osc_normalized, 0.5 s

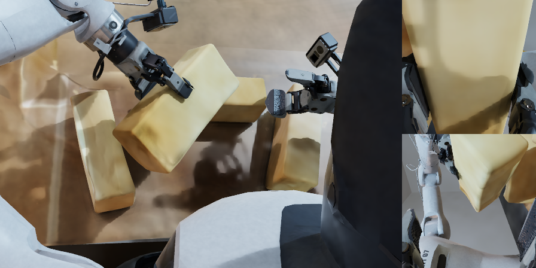R 374 -101 226, 18 98 0, 0 0 -100, 102. L 359 98 219, -39 -74 -55, -35 -43 83, 80. Camera 11 200 847, 39 -21 -90, -8 -98 20

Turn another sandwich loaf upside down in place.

[-0.001, -0.131, 0.000, 0.000, 0.000, 0.000, -0.71, -0.114, -0.167, 0.004, 0.263, -0.296, -0.441, 0.35]
